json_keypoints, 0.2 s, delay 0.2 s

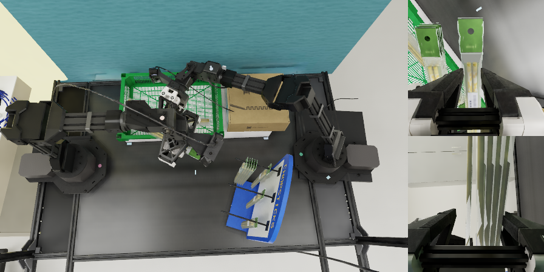R 75 119 231, -85 51 -13, 11 -7 -99, 48. L -11 53 252, -1 -5 -100, -86 51 -2, 21. Camera -251 1 1032, 33 -1 -95, -4 -100 0
{"right": {"points": [176.3, 57.3, 246.5, 70.9, 121.3, 264.6, 78.2, 116.3, 197.2]}, "left": {"points": [-9.9, 59.2, 371.3, -28.4, 63.1, 251.1, 6.9, 42.3, 251.9]}}

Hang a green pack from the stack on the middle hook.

{"right": {"points": [176.5, 57.5, 246.4, 71.7, 121.3, 259.5, 77.8, 117.0, 202.1]}, "left": {"points": [-36.7, 83.1, 368.0, -54.9, 44.7, 255.3, -37.0, 36.0, 257.2]}}
